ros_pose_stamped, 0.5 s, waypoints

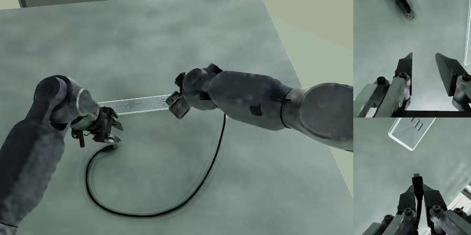R 797 -49 80, 68 3 -73, 52 68 52, 13. L 631 160 92, 27 -29 -92, 91 -25 34, 30. Camera 94 71 898, 58 -8 -81, -13 -99 0
right_pose: {position: {x: 0.7969, y: -0.0485, z: 0.0799}, orientation: {x: 0.369, y: 0.854, z: 0.163, w: 0.330}}
right_gripper: {position: 0.0129}
left_pose: {position: {x: 0.6315, y: 0.1601, z: 0.0922}, orientation: {x: 0.791, y: 0.578, z: 0.023, w: 0.198}}
left_gripper: {position: 0.0300}

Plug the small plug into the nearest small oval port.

right_pose: {position: {x: 0.7873, y: 0.0034, z: 0.0733}, orientation: {x: 0.127, y: 0.923, z: 0.056, w: 0.358}}
right_gripper: {position: 0.0000}
left_pose: {position: {x: 0.6312, y: 0.1600, z: 0.0919}, orientation: {x: 0.792, y: 0.577, z: 0.023, w: 0.199}}
left_gripper: {position: 0.0303}
